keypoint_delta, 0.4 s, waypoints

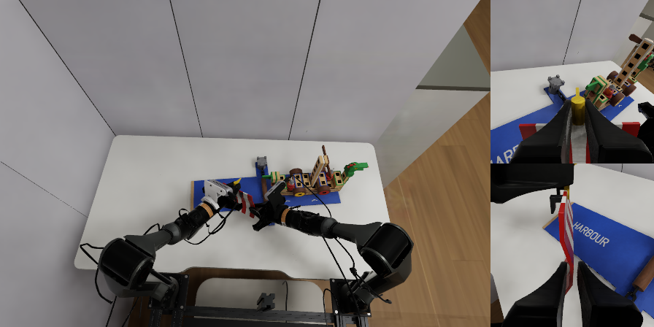R 28 947 343, -73 55 41, 62 27 74, 12. L -36 887 402, 63 29 72, 77 -33 -54, 12. Camera 1089, 0 88 48, 100 0 0

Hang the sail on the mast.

R498498500507501509492495492 L500500500490503508509494495
